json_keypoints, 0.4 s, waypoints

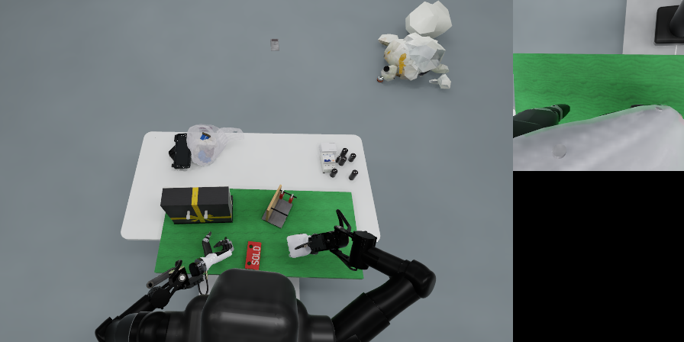R 275 -209 153, -25 -31 -92, -5 95 -31, 67, tips -57 100 189, -60 185 202, -63 120 151, -83 124 141, -103 129 132. L 342 147 110, 91 19 -36, -7 -79 -60, 69, tips 34 98 187, 36 198 195, 43 126 147, 64 131 139, 85 135 132. Camera 34 -18 1286, 47 1 -88, 4 -100 1
{"right": {"points": [305.3, -171.7, 262.8, 277.3, -250.4, 166.3, 273.1, -167.8, 139.3], "thumb": [-56.9, 100.3, 189.0], "index": [-59.9, 184.9, 202.4], "middle": [-63.1, 119.7, 150.6], "ring": [-83.2, 124.5, 140.8], "little": [-103.4, 129.3, 131.8]}, "left": {"points": [232.9, 123.6, 153.0, 339.2, 111.6, 82.8, 345.5, 182.2, 136.5], "thumb": [34.4, 98.2, 187.1], "index": [36.0, 198.1, 195.4], "middle": [43.0, 126.4, 146.6], "ring": [64.4, 131.3, 139.4], "little": [85.4, 134.8, 132.2]}}

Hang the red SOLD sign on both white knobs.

{"right": {"points": [305.0, -171.7, 262.7, 277.2, -253.7, 167.3, 272.8, -164.7, 138.2], "thumb": [-56.9, 100.8, 188.9], "index": [-60.1, 184.0, 202.5]}, "left": {"points": [226.7, 78.4, 162.3, 311.4, 52.3, 68.7, 319.3, 141.4, 98.5], "thumb": [34.4, 98.3, 187.1], "index": [36.0, 198.0, 195.4], "middle": [42.9, 126.4, 146.4]}}
